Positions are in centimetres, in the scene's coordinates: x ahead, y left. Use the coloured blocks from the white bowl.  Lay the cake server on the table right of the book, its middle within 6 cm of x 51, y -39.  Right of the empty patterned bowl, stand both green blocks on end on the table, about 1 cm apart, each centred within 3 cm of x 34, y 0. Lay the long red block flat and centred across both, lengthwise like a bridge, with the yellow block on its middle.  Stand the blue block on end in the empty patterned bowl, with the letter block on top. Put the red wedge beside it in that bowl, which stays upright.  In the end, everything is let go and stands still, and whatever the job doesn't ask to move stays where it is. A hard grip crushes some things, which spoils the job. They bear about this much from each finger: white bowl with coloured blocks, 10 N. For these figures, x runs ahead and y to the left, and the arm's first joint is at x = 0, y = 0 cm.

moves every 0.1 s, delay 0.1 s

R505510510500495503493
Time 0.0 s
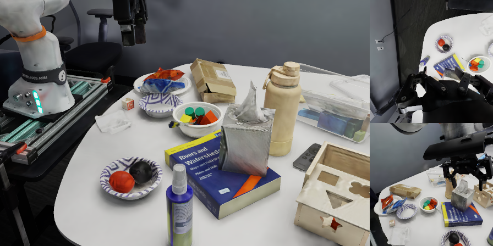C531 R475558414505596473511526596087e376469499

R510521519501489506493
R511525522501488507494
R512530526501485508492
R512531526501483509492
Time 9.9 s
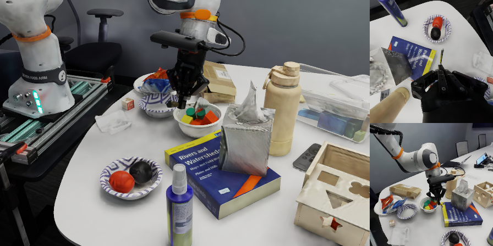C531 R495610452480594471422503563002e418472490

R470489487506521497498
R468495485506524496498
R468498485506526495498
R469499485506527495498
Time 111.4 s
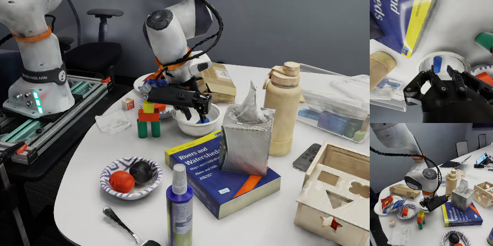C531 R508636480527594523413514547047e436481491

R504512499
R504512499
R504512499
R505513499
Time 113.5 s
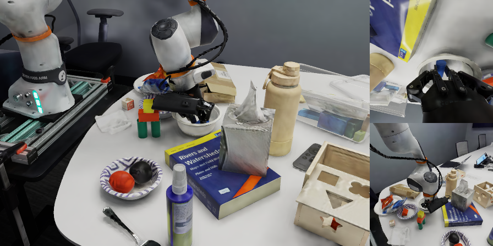C531 R510642480527594522413514547029e442485490

R499500500500500501471
R498485498500501501471
R497470497
R494461498500502502490
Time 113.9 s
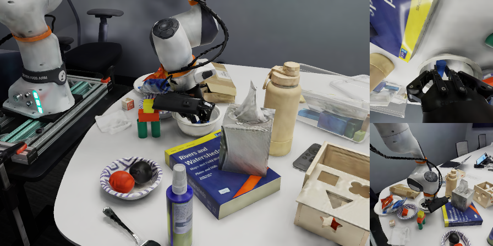C531 R510641479526594522413513547029e441485490

R489455503501503502490
R482458509501508508490
R476464514501513513490
R473471517501517517490
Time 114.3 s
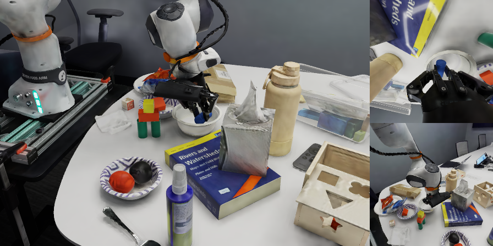C531 R511632476523596518414511551029e434480492

R471476518501519519490
R471479517500520520490
R471481515500521520490
R472482513499521520490
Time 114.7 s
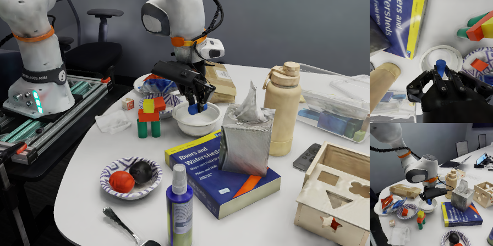C531 R506626479508599513424497565029e428476495

R473482512499521520490
R477481511499521520490
R479481511499520519490
R481481510499520520490
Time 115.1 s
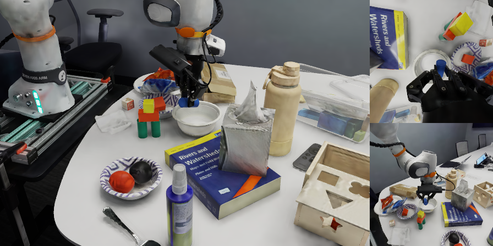C531 R499622482491599511441486580029e424474496

R481481510498520520490
R481481510498520520490
R482482510498520521490
R482484510498520521490
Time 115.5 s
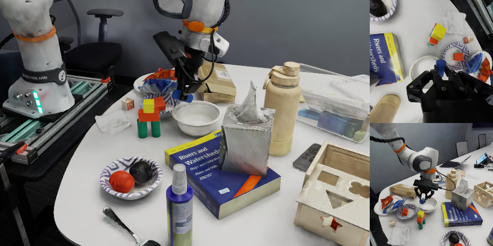C531 R494618485475596513463478590029e424474496

R483486509497519522490
R484489509497519522490
R485491510497519522490
R485493512497519522490
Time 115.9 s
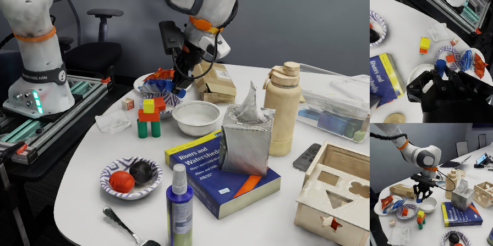C531 R489613487459590517486476596029e427476496

R486494514498520522490
R487497517499520522490
R488498519499521522490
R489502520499521521490
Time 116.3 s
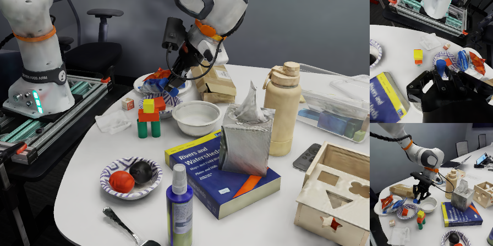C531 R484612489445581522509479597029e433479497

R490505522499521521490
R491511524500521522490
R492515525500521522490
R494519525500521521490
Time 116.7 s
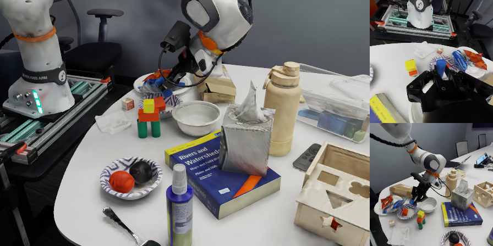C531 R480615495436570532532486594029e440484498

R495520524500519519490
R497517522500516516490
R499513519501512513490
R501509517502509510490
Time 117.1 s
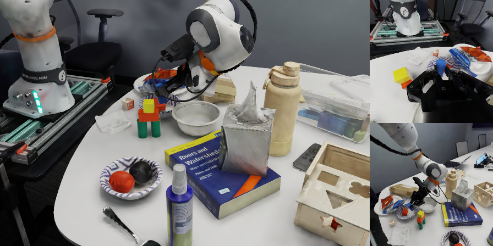C531 R477622499432560541549496587029e448491499

R502506515502507507490
R503503513503506506490
R502502512503506505490
R502502512503506505490
